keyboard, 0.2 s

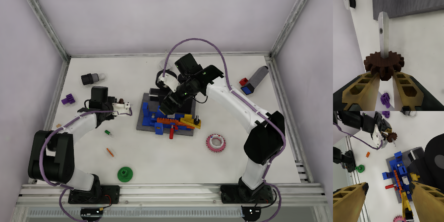R -12 749 465, -61 79 5, 40 26 88, 79. L -257 884 537, 10 76 64, -4 65 -76, 24. Camera 966, -2 87 49, 100 2 0

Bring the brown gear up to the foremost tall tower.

R> a6 f4 w5 L> d8 f1 s4 e1 x24
